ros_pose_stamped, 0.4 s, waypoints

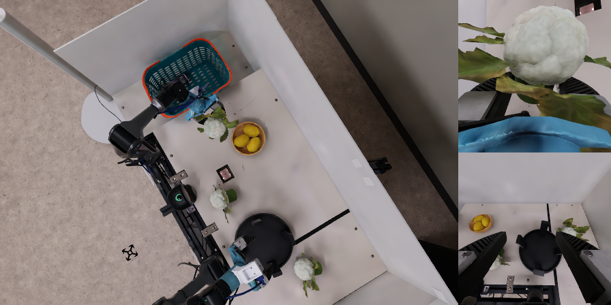R 204 -278 474, 78 3 -63, 2 -100 -2, 96. L 325 251 299, 38 -53 -76, -88 4 -47, 59. Camera 226 -17 1597, 6 9 -99, 86 -51 0
right_pose: {position: {x: 0.2037, y: -0.2777, z: 0.4738}, orientation: {x: -0.903, y: -0.005, z: -0.430, w: 0.014}}
right_gripper: {position: 0.0958}
left_pose: {position: {x: 0.3255, y: 0.2511, z: 0.2991}, orientation: {x: 0.600, y: -0.720, z: 0.349, w: 0.027}}
left_gripper: {position: 0.0586}

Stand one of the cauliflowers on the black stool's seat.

right_pose: {position: {x: 0.2037, y: -0.2778, z: 0.4739}, orientation: {x: -0.903, y: -0.005, z: -0.430, w: 0.014}}
left_pose: {position: {x: 0.3598, y: 0.3137, z: 0.3445}, orientation: {x: 0.721, y: -0.526, z: 0.450, w: 0.017}}
left_gripper: {position: 0.0175}
